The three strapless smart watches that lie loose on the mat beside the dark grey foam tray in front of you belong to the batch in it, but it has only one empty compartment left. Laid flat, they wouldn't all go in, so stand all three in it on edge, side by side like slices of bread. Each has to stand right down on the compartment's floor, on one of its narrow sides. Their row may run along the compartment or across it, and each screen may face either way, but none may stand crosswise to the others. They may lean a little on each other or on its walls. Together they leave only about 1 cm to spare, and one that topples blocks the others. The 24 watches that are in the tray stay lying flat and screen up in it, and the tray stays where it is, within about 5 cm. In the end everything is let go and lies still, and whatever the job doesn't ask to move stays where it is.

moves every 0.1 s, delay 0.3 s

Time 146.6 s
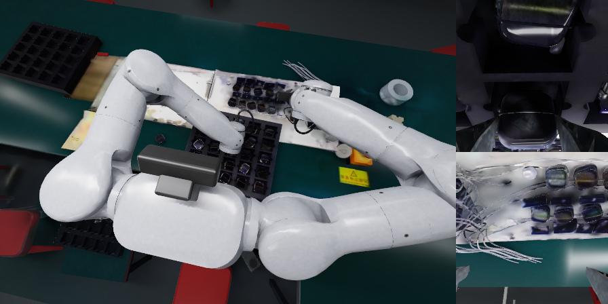C574 R563656348514581557403500524082e594575252 L510698341514581557403500523041e445597324

L499504501
L499503500500500500514
L499501500500500500512
L499500501500500500510
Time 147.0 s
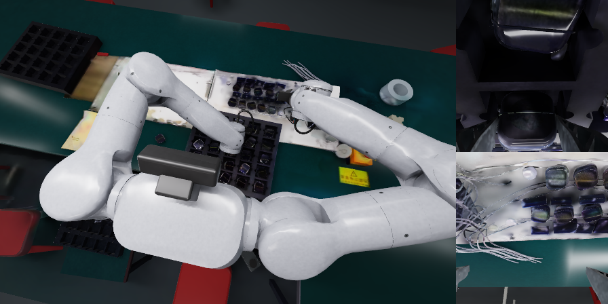C574 R563656348514581557403500524082e594575252 L510700342514581557403500523041e445598323

hold
hold
hold
L499486500500500500513
